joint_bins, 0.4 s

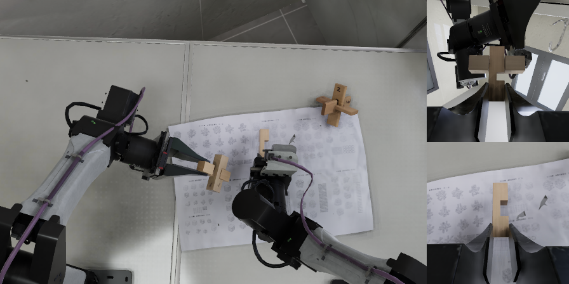R joints 59 97 37 20 50 38, 282 -61 45, 90 3 -43, 0 -100 -7, 19. L joints -15 100 58 -45 71 -97, 243 70 166, -22 -92 -32, 97 -21 -7, 19. Camera 146 42 1028, 17 1 -99, 4 -100 0

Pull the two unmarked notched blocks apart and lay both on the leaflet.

128 128 128 128 129 129 0 127 128 128 127 128 128 0
